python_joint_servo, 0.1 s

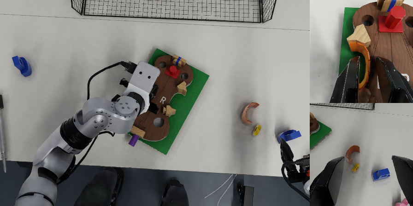R joints 25 -76 -40 -14 71 35 27, 278 -298 170, 81 29 -50, 34 -94 0, 59. L joints -50 21 -24 0 -79 63 57, 362 25 60, 66 -19 -72, -27 -96 1, 19. Camera 144 -33 823, 22 5 -97, 21 -98 0
right.servo_j([0.430, -1.329, -0.705, -0.238, 1.243, 0.608, 0.476])
right.gripper.move(0.059)
left.servo_j([-0.873, 0.367, -0.414, -0.001, -1.382, 1.098, 0.991])
left.gripper.move(0.019)

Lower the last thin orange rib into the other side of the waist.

right.gripper.move(0.060)
left.gripper.move(0.020)
